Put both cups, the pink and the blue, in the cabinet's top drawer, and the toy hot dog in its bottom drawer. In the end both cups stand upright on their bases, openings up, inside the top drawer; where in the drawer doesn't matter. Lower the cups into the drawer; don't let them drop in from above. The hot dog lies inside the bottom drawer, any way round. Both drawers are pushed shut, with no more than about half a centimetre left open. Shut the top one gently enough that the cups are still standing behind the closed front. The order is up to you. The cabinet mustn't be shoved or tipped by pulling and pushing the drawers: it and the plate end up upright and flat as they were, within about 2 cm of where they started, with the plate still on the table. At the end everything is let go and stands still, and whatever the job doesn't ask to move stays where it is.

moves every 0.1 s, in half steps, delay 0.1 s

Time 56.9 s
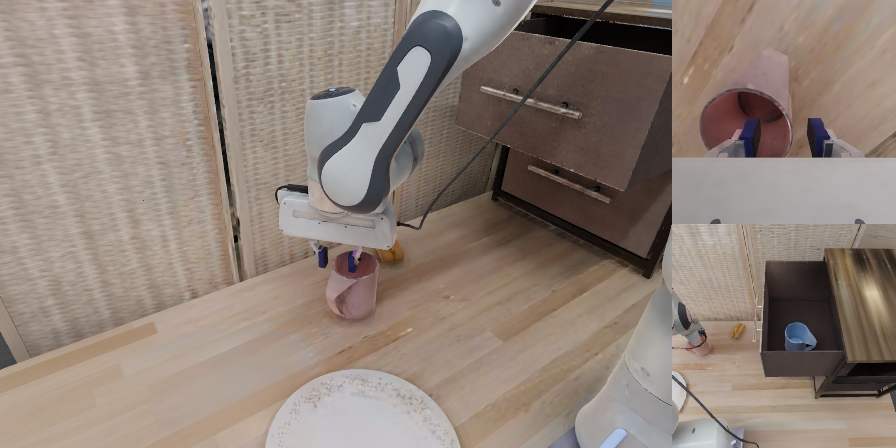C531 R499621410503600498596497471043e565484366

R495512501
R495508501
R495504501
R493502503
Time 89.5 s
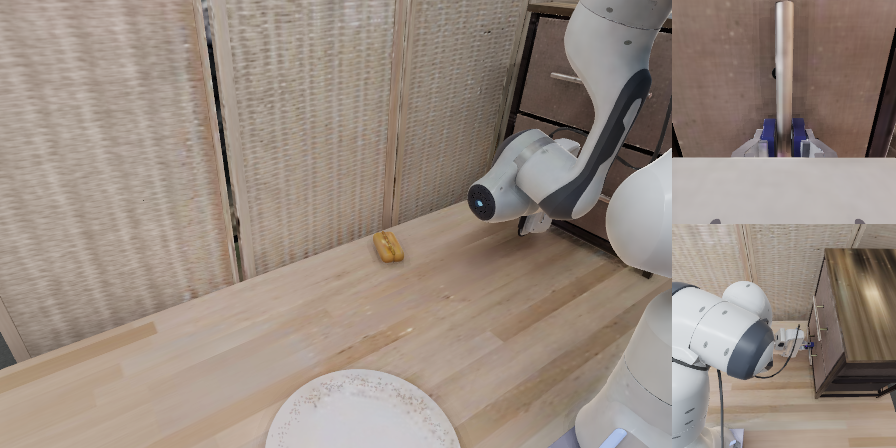C531 R629607469584513553511401507011e600492390

R440496459
R418496446
R403496437
R410496441
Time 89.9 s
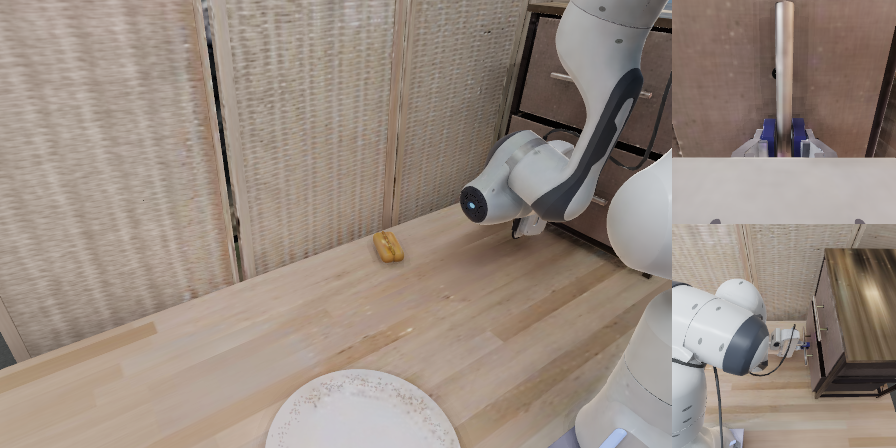C531 R623607466584513553511401508011e597492389

R408496440
R408496440
R416496445
R413496443
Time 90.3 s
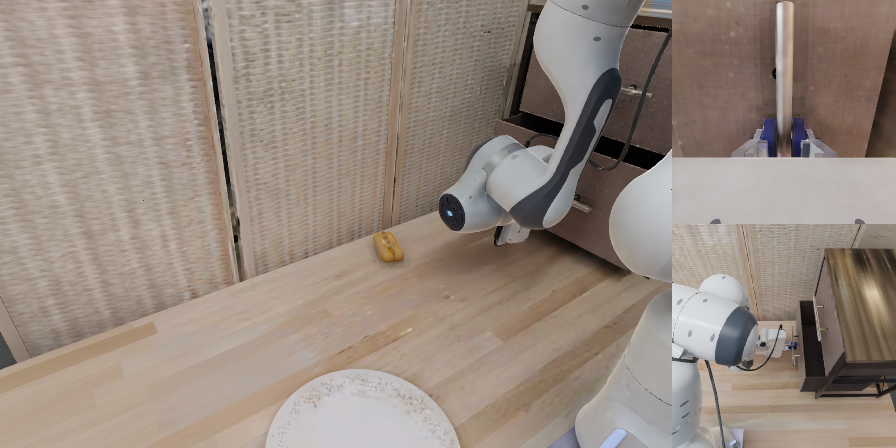C531 R612607459584513553511401508011e591491388

R410496441
R416496445
R413494443
R413494443
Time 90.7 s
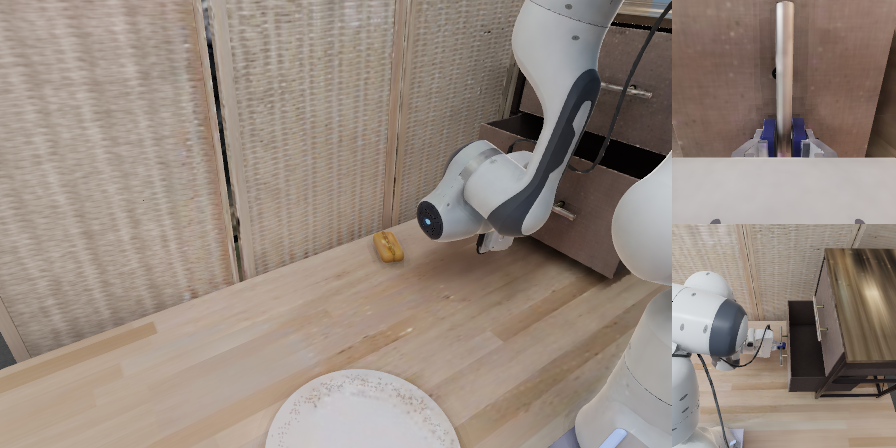C531 R601607452584513553511401508011e586490387

R418494446
R425494450
R435494456
R446494462
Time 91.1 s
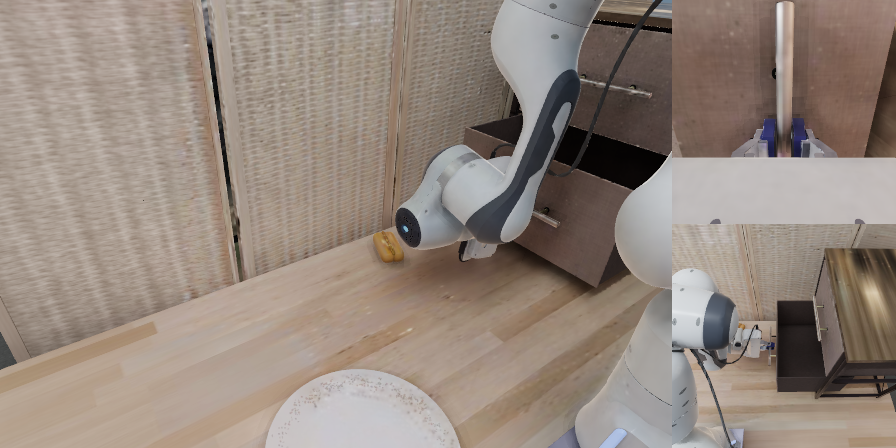C531 R591607445584514553511401508011e582490385

R456494469
R463494473
R468494476
R474494482
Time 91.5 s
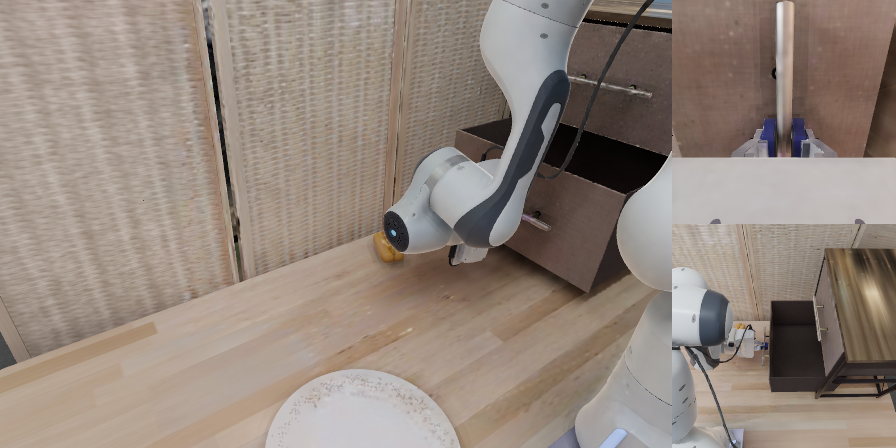C531 R586607442583515553512401509012e579490385

R474494482
R475494480
R471494478
R471494478
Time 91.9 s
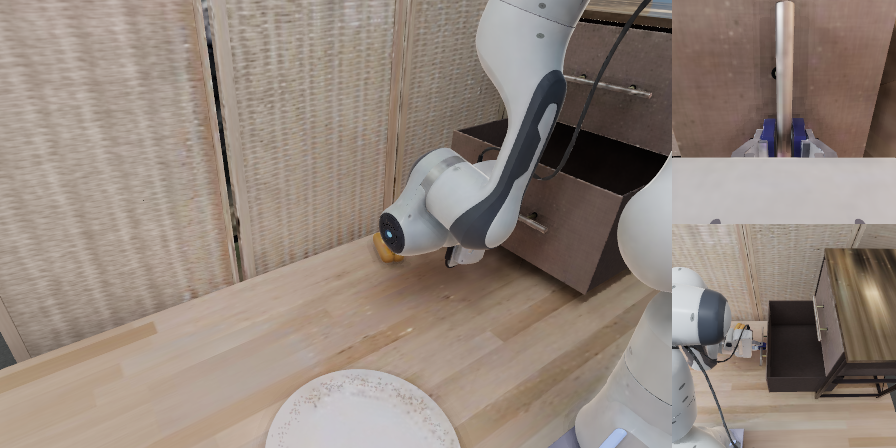C531 R584607441583515554512401509011e578490384

R476494481
R480494486
R486494489
R487494490
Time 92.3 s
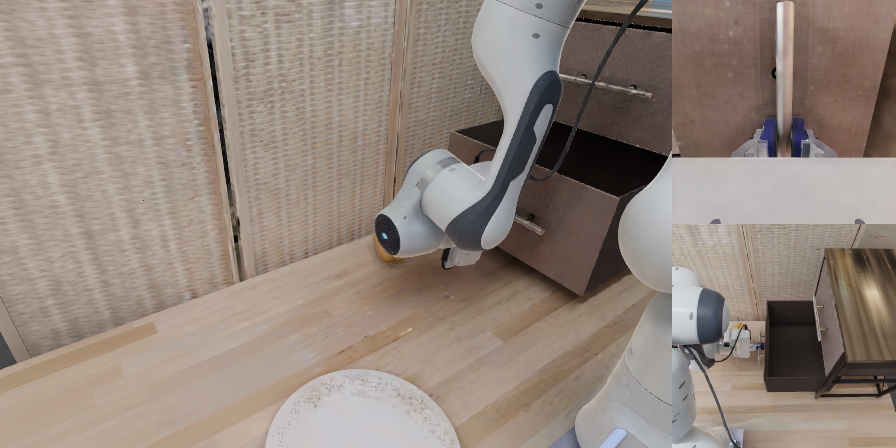C531 R582607440583515554512401509011e577490384

R487494490
R487494490
R489494491
R492494493
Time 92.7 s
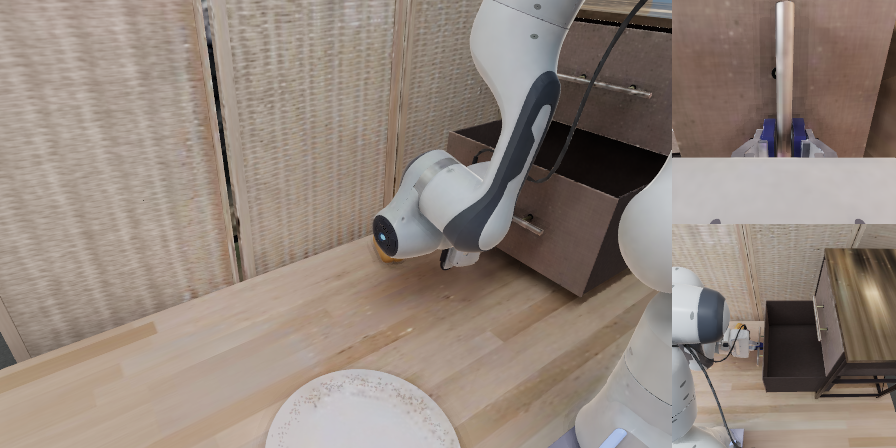C531 R581607439583514554512401509012e577490385

R496494495
R496494495
R496494495
R496494495
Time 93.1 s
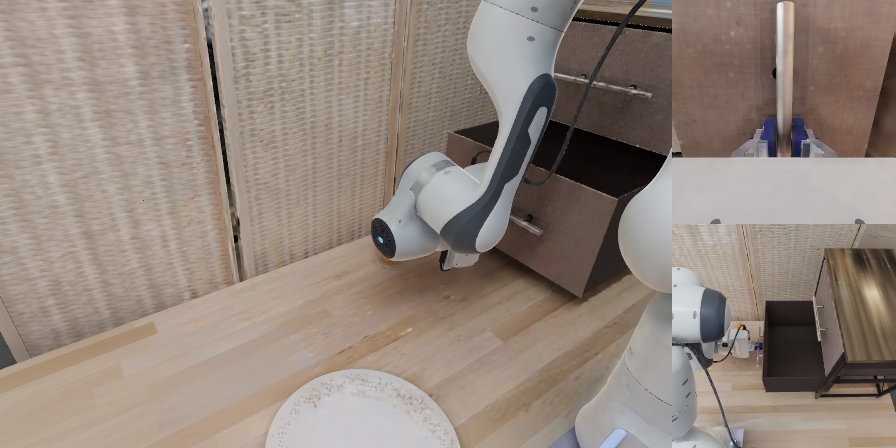C531 R581607439584513553510401508012e577491385

R496494495
R496494495
R496494495
R496494495
R496494495
R496494495
R496494495500498500521
R496494495500498500521
R498496496500498500516
R506500501
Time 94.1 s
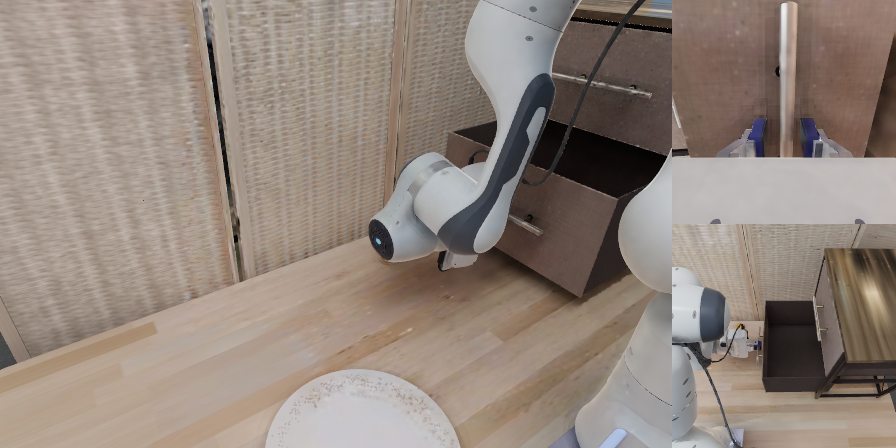C531 R580606438583512554509401508030e576491385

R514502504
R516504505
R516504505
R502504497
R489504487
R463506476498504508540
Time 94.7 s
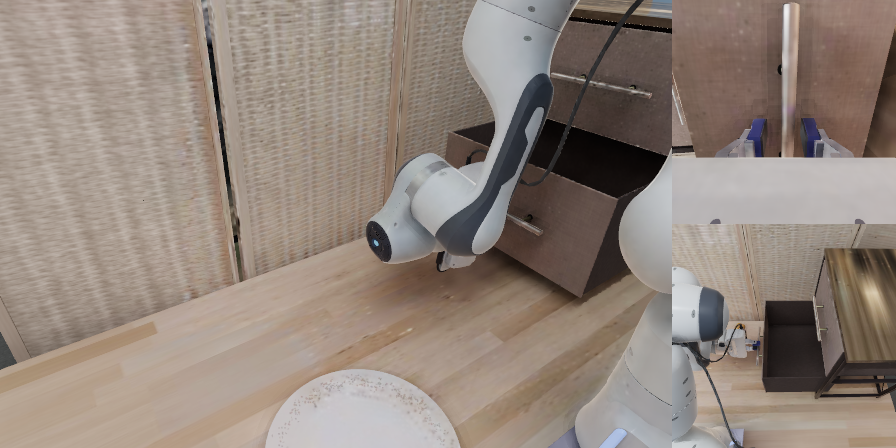C531 R578606437583511554509401508031e576491385

R441508467494504513540
R447508475496504514534
R446510486493508526514
R448514497489512538505
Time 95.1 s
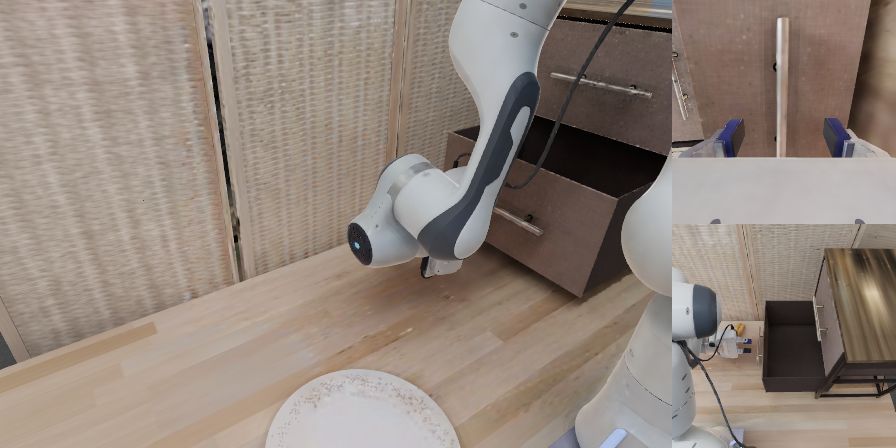C531 R571606432583515554511401510074e573491383

R446516505484516549500
R443512512483518555500
R449508523481518559500
R453508532481516559500
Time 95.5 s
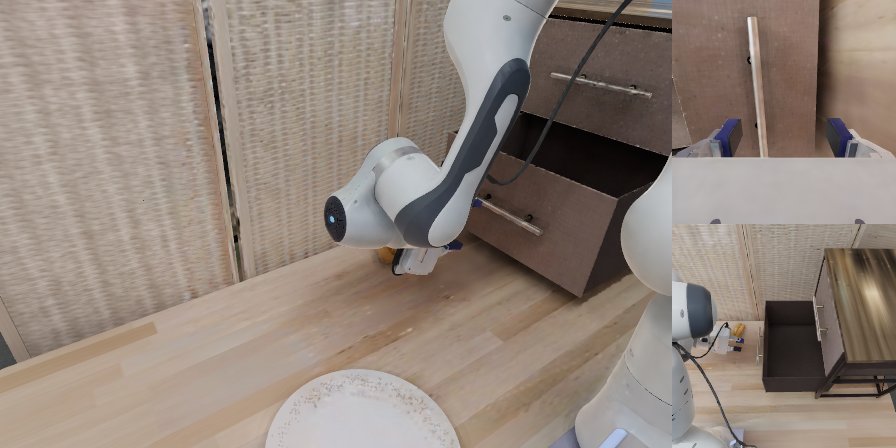C531 R559610428581535547532407516078e573489380

R458510542483516560500
R461510549484516558500
R462512554484516558500
R463512557484516558500
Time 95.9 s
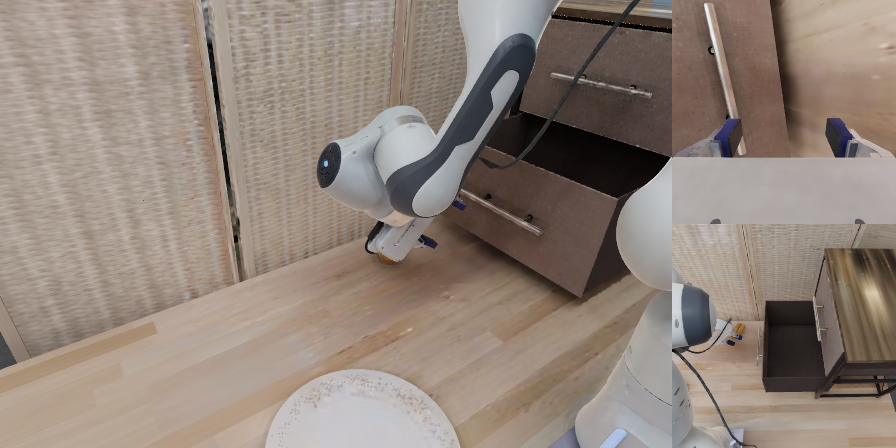C531 R550612431572560536556420521078e578485377

R462510559484516558500
R462510559484516558500
R461508561484516558500
R461508561484516558500
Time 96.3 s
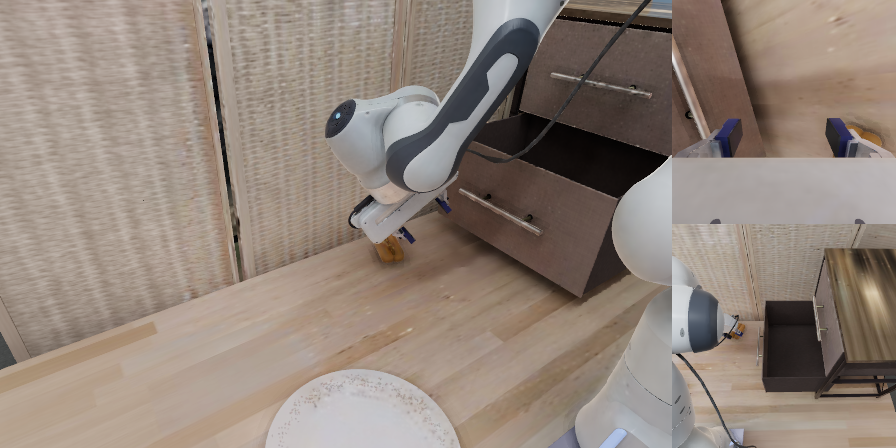C531 R543614436556580524577440523078e582485378

R460510562486516557500
R460514562486516557500
R463516562486516554500
R467516559488514551500
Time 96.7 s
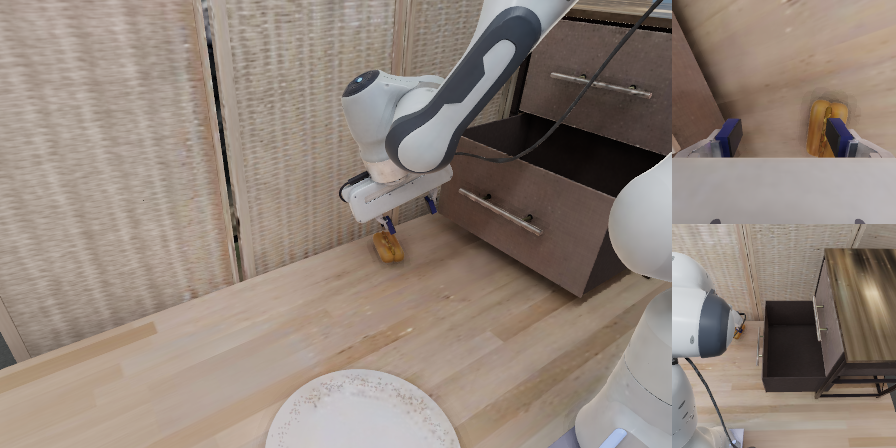C531 R535616441535593513591463521078e586486380

R473514556489512545500
R480512553492512540500
R485508547494510534500
R489506545497510528500
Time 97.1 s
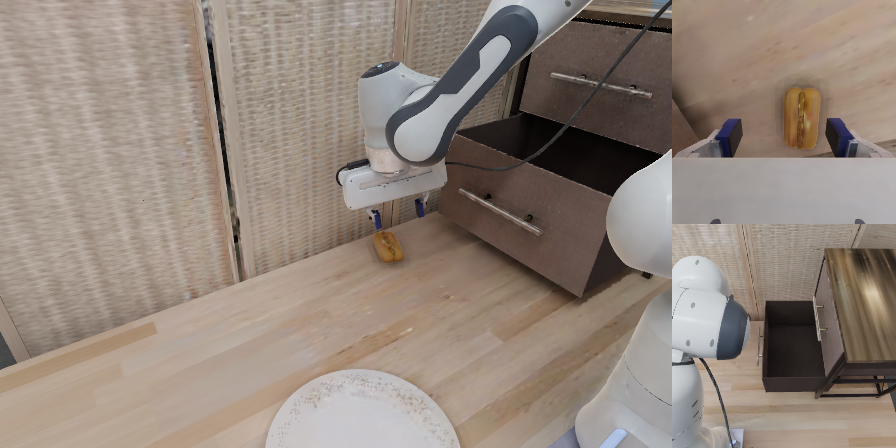C531 R530618445517598504597483519078e590488385

R492504544499508525500
R496502542500508523500
R498500541500508523500
R500500542500508523500
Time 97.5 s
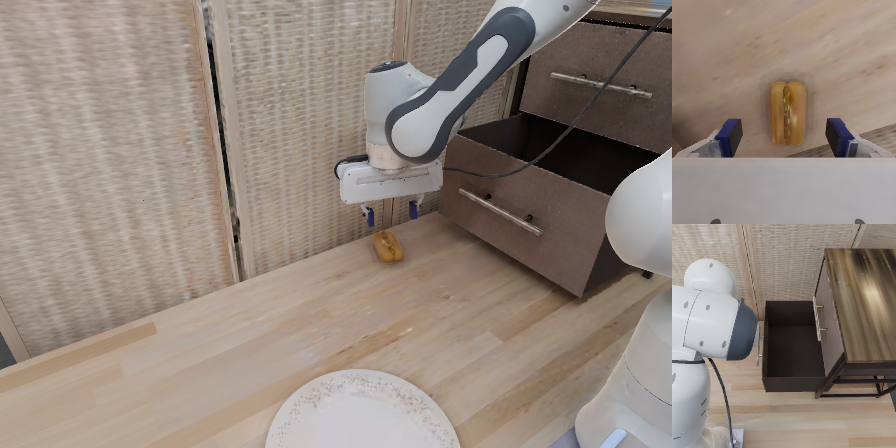C531 R526619447508600500598492517078e593491388

R506500541501508517500
R511500537503506514500
R513498533505506510500
R514496532505506510500
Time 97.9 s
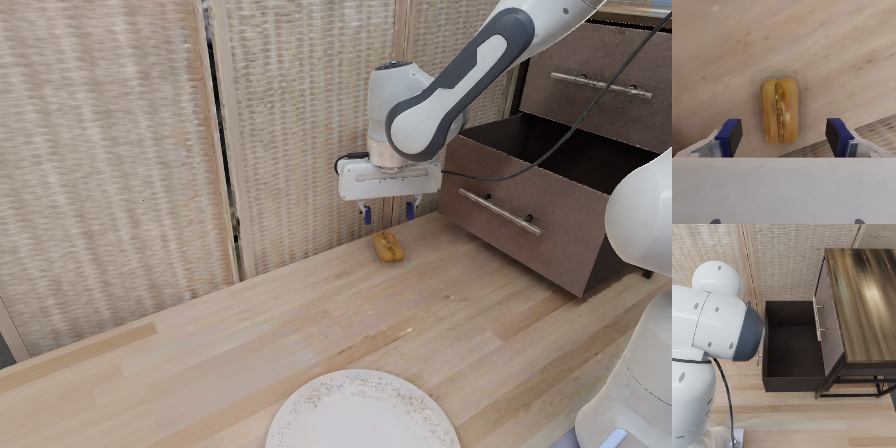C531 R525619448503600498599497515078e594492390

R515494533506506509500
R516494531505506508500
R518496532505506508500
R518496532505504508500
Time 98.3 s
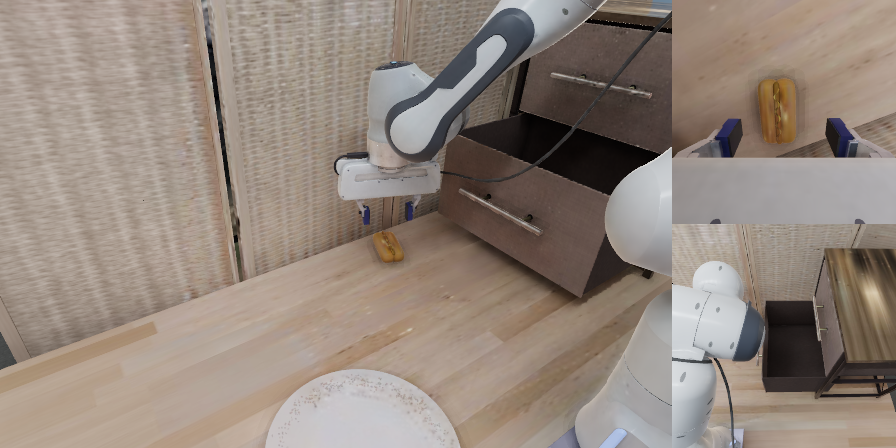C531 R524619448502600497599498515078e594492390

R518496532506504506500
R518496532506504506500
R518496532506506506500
R518496532506506506500
R518496532506506506500
R519498530509504508500
R519502530514502508500
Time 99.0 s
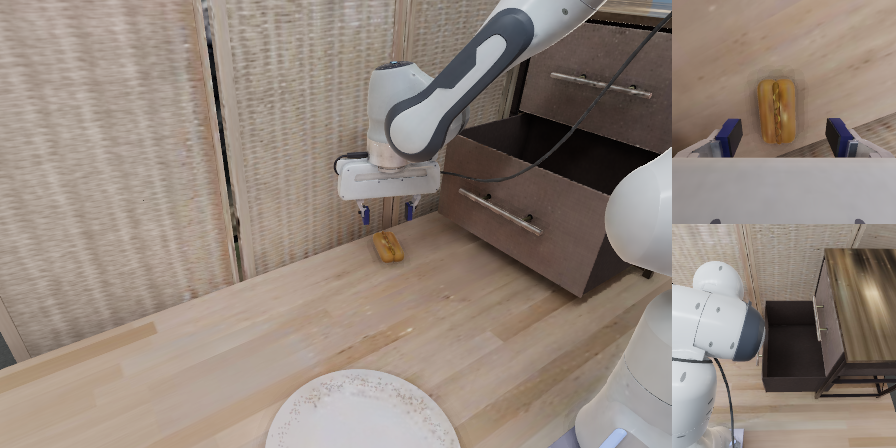C531 R524619448502600497599499515078e594492390

R520514521525498508500
R522528511535494507500
R522542502540494508500
R520548494541494506500
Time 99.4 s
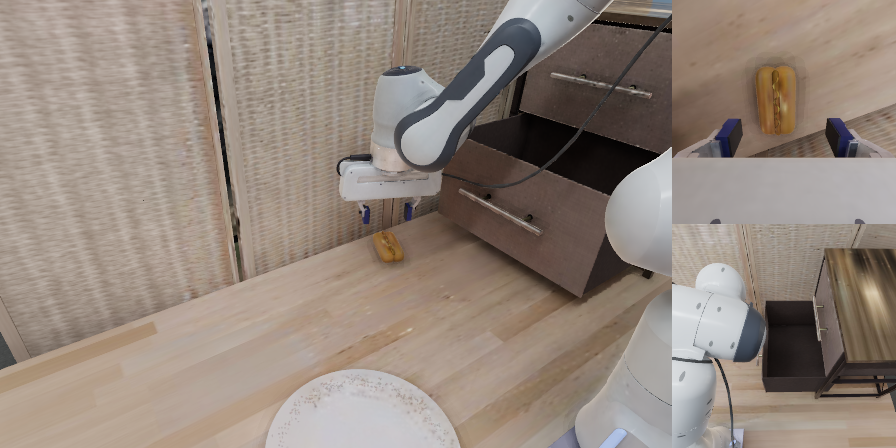C531 R524621451498600505599501517078e595493390

R516550496532496505500
R514546499521500504500
R510540506514502504500
R510536511509502505500
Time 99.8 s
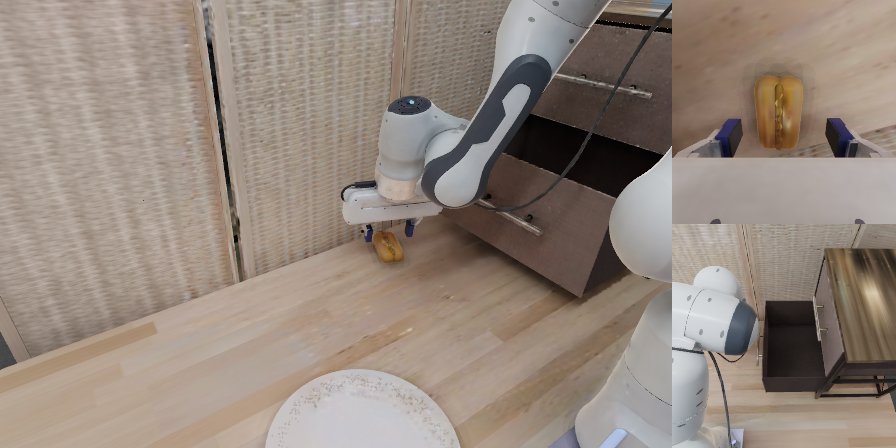C531 R526630449496598520598499521078e588494392

R507534516507502504500
R506530518506502506500
R506526518504502505500
R504522516504502505500
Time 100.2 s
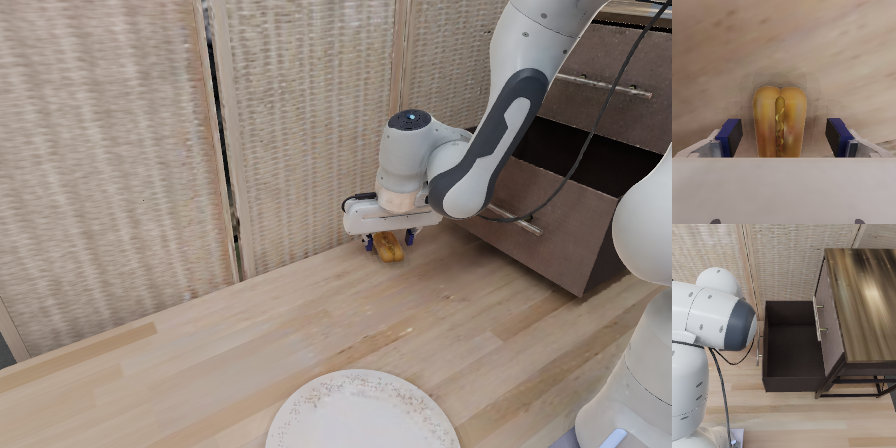C531 R526635448496598522598499522078e586497394

R505516515504502505500
R505516515504502505500
R505516515504502505500
R508514514504502505500
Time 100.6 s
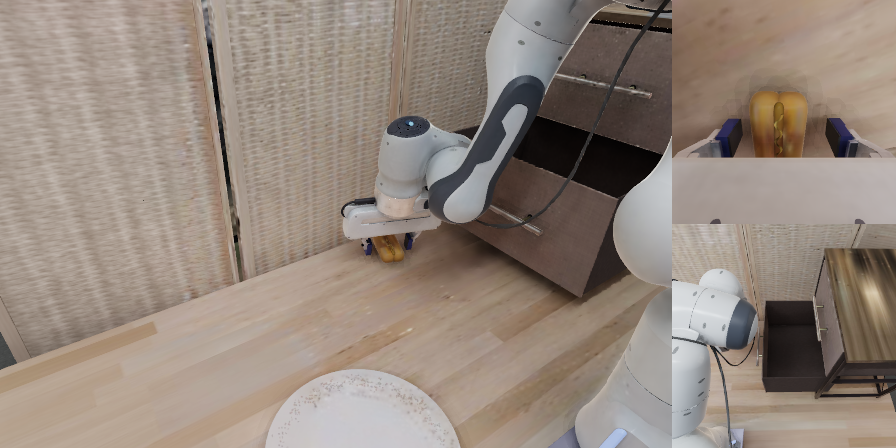C531 R526638449496598522598499522078e585499396

R506510513504502505500
R506506513504502505500
R506502513504502505500
R507500511504502505500
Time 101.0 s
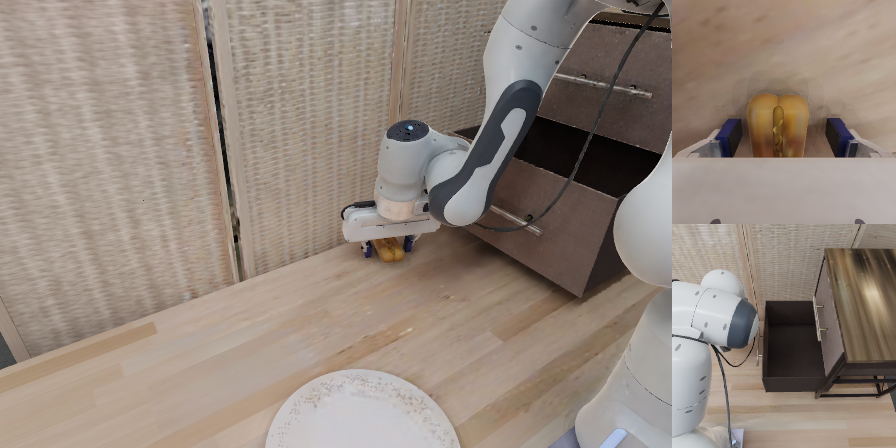C531 R526640449496598522598499522078e584500397

R507498511504502505500
R508498510504502505500
R510498511504502505500
R510498511504502505500
R510498511504502505500
R508498510504502505500
R508498510504502505500
R508498510
R505498508
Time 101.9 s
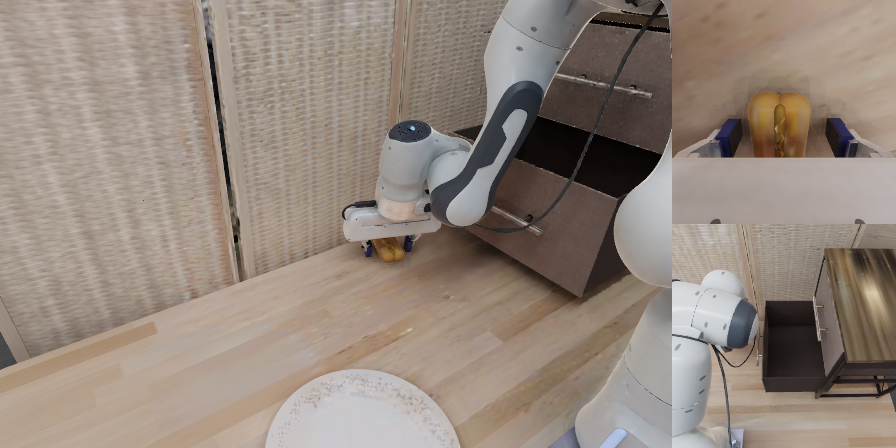C531 R526640450495597522598500522078e584500397

R505498508
R504498505
R506498506
R506498506
R506498506
R506498506
R506498506
R506498506
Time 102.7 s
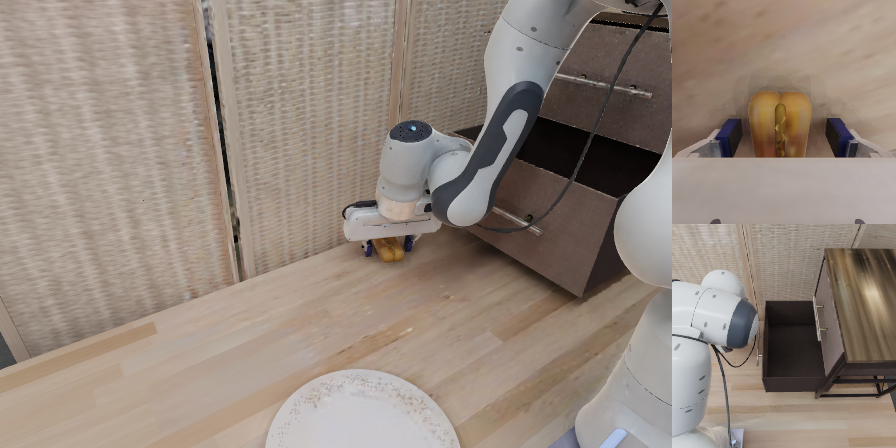C531 R526640450495597523598500521078e584500397

R502498504
hold
hold
hold
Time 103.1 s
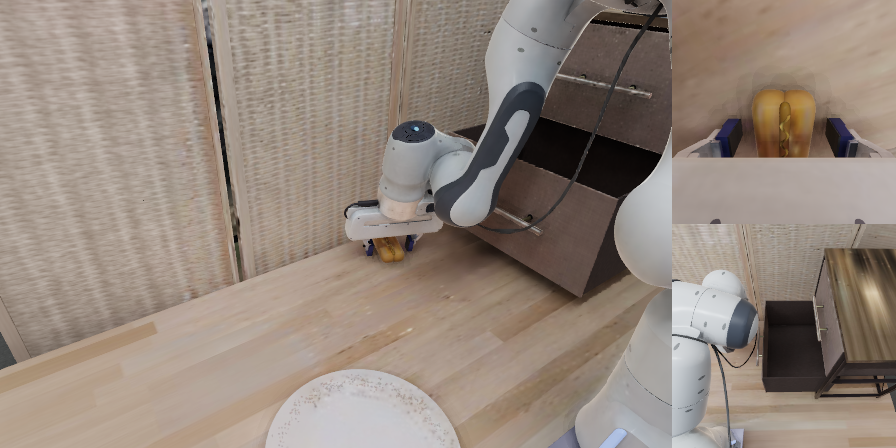C531 R527640451494597523598501521078e584501397

hold
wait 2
R502498501500500500494
R503498499500500500494
R503498499500500500488
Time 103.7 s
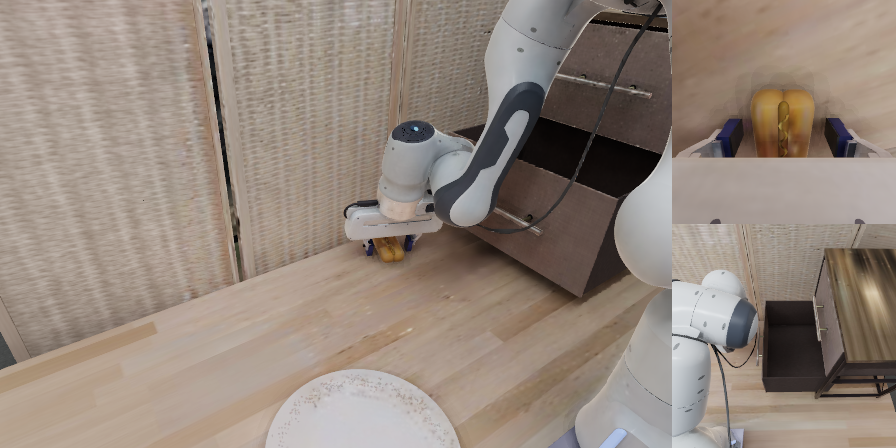C531 R527640451494597524598501521075e584501397

R501498498500500500488
R501498498500500500488
R501498498500500500488
R501498498500500500488
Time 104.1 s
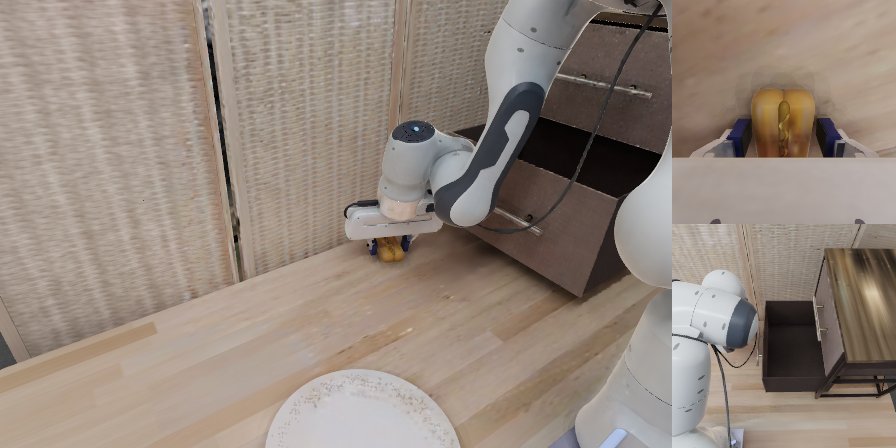C531 R527640451494597524598501521058e584501397

R501498498500500500488
R501498498500500500488
R501498498500500500488
R501498498500500500494
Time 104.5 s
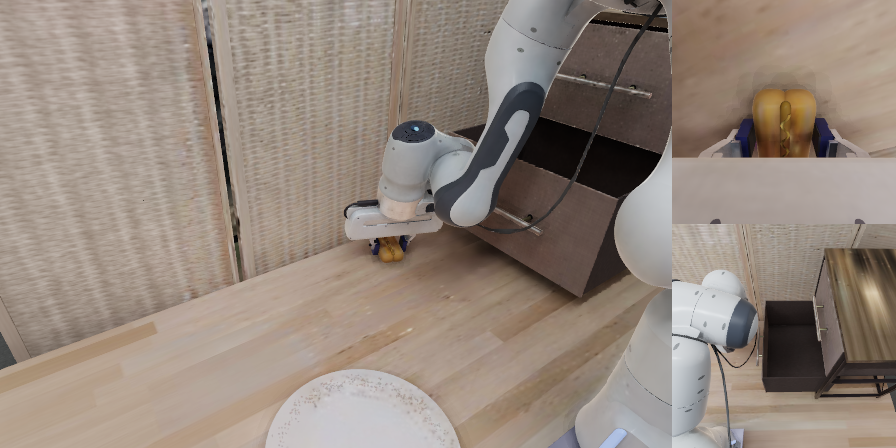C531 R527640451494597524598501521050e584501397

R501498498500500500494
R505484496501500498494
R507468492501500498504
R515430486499492497500
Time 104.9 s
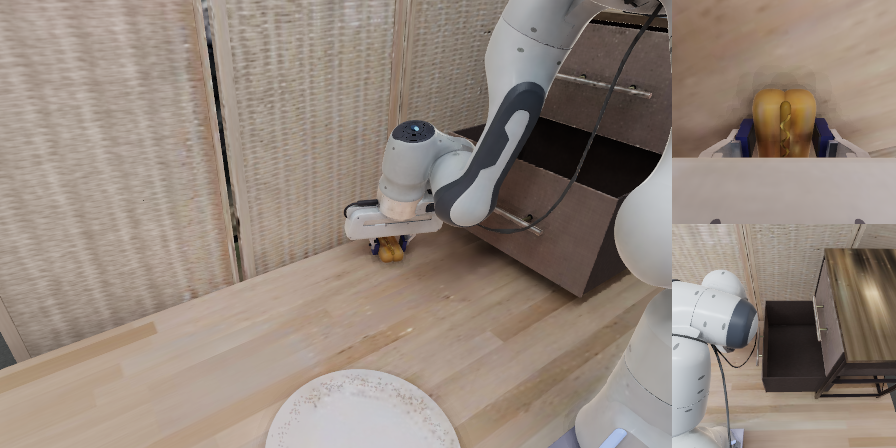C531 R526639451494597524598501521050e585500396

R524396480497484498500
R537372473493468496500
R554362472492456490500
R568362469491448488500
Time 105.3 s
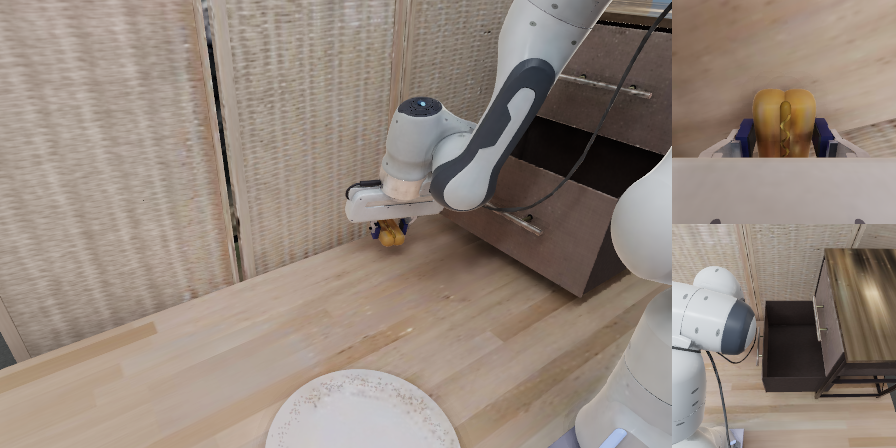C531 R526627451490597522596503529050e589493389

R573366465491444488500
R571374464491442488500
R560412466494454487500
R554422472495460485500
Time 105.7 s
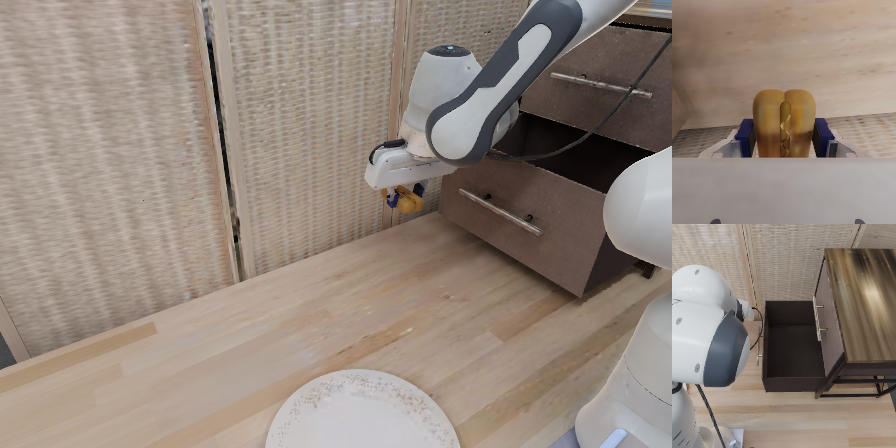C531 R533607449487598516586503551050e597481374

R543446472496466488500
R534452479495470490500
R535458484496472491500
R532464489496476491500e520490463
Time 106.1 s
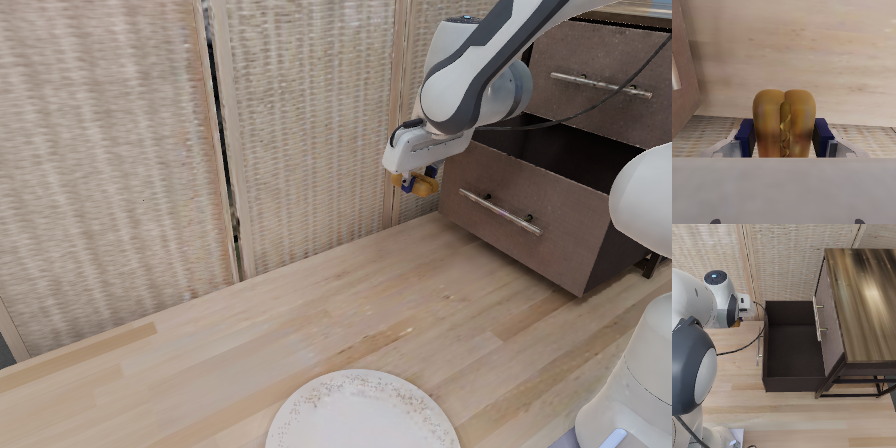C531 R538598446488598513577502564050e596476361

R540442492495466492500e594500480
R549420497493454496500
R553394502490446501500
R556380508489444507500
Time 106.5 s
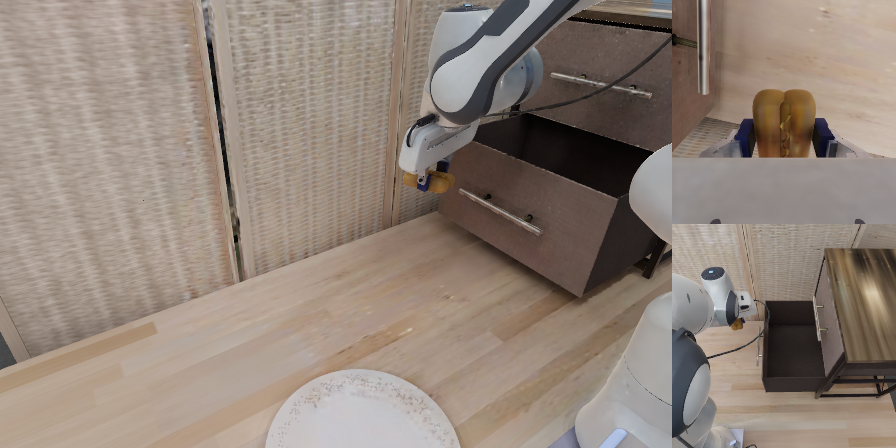C531 R545594442496600509566496575050e601475357

R558376512489442510500
R564388511489440510500
R568398511490438508500
R575412511491438506500
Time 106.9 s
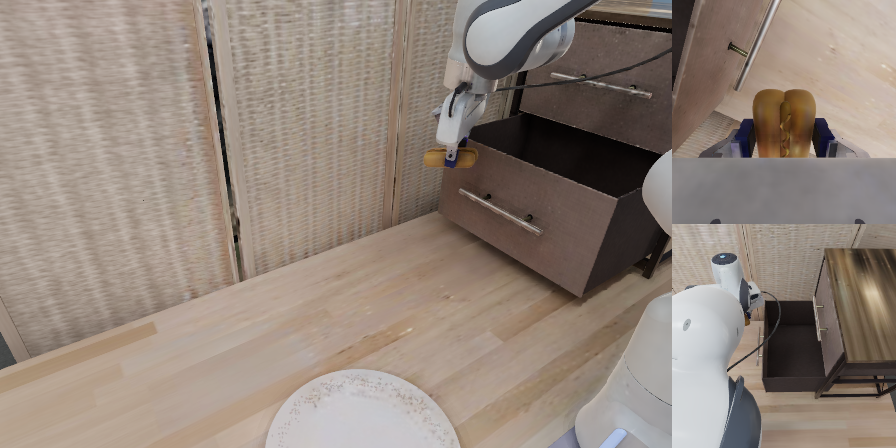C531 R555582443496600501544501590050e620478355

R579422513492438505500e601542484
R586434517492438505500e590542487
R591442520492438505500
R596454523492440505500
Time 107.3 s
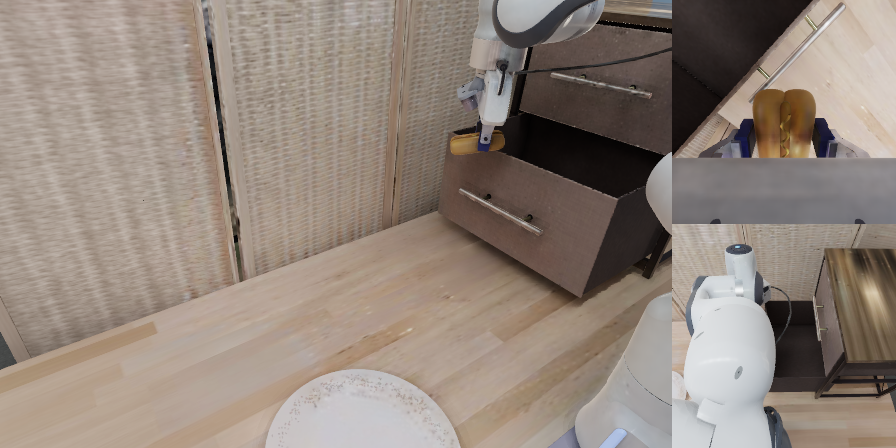C531 R566575444499600494516506599050e632482354

R601462526491440504500
R575468522494456506500
R575470522494456506500
R580470523493452503500
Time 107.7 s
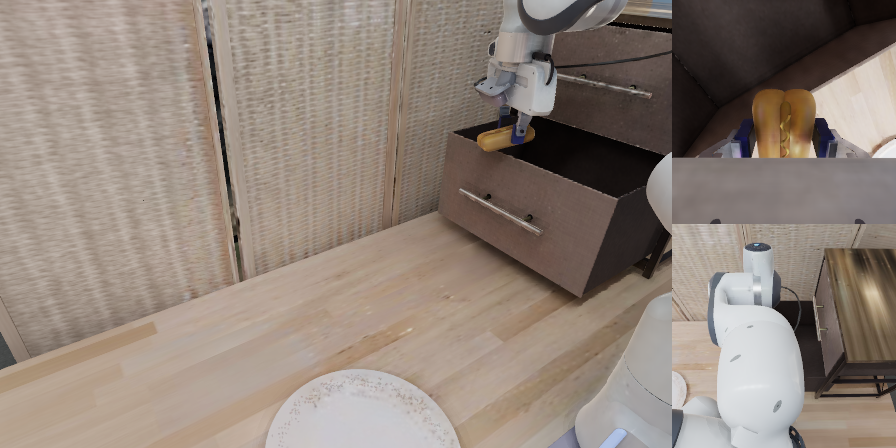C531 R579574446502599489491511599050e639486354

R566470519495460504500
R571472522495460504500
R569472521495460504500
R569474521495460504500
